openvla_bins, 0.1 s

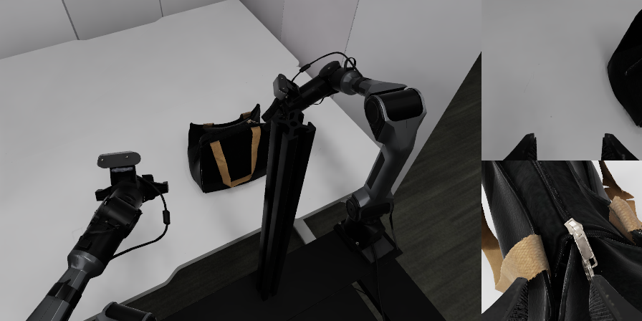R 74 -110 1029, -76 48 44, -2 -69 73, 35. L -230 46 820, -10 -22 97, 99 -10 8, 35. Camera 937, 0 -61 -79

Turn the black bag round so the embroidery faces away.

129 127 127 128 129 129 92 128 128 128 128 128 128 91
